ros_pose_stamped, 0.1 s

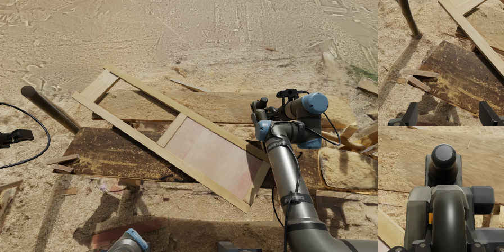R 672 -462 235, 35 3 -94, 9 -100 0, 34. L 459 534 471, 35 13 -93, 35 -94 0, 74. Camera 224 -39 1081, 43 0 -90, -1 -100 0
right_pose: {position: {x: 0.6720, y: -0.4622, z: 0.2352}, orientation: {x: -0.983, y: -0.042, z: -0.179, w: 0.008}}
right_gripper: {position: 0.0336}
left_pose: {position: {x: 0.4590, y: 0.5335, z: 0.4711}, orientation: {x: -0.967, y: -0.173, z: -0.186, w: 0.033}}
left_gripper: {position: 0.0736}

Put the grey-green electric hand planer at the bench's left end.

right_pose: {position: {x: 0.6718, y: -0.4488, z: 0.2431}, orientation: {x: -0.981, y: -0.047, z: -0.188, w: 0.008}}
right_gripper: {position: 0.0004}
left_pose: {position: {x: 0.4591, y: 0.5333, z: 0.4711}, orientation: {x: -0.967, y: -0.173, z: -0.186, w: 0.033}}
left_gripper: {position: 0.0742}
